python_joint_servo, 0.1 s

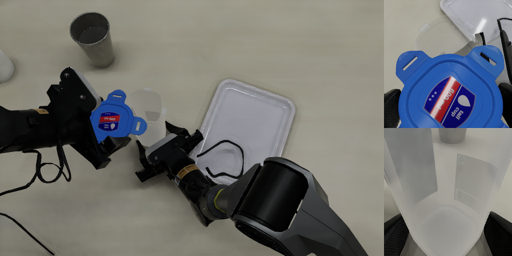R joints 59 134 -51 26 -59 -8, 307 85 22, 74 57 -37, 61 -79 0, 69. L joints -10 72 -41 -45 39 73, 274 149 192, 39 -50 -77, -79 -61 -1, 88. Camera 46 -7 782, 35 1 -94, 3 -100 0
right.servo_j([1.033, 2.344, -0.889, 0.459, -1.022, -0.144])
right.gripper.move(0.069)
left.servo_j([-0.169, 1.263, -0.716, -0.791, 0.678, 1.272])
left.gripper.move(0.088)

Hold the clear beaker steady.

right.gripper.move(0.065)
left.servo_j([-0.202, 1.281, -0.708, -0.859, 0.623, 1.313])
left.gripper.move(0.084)
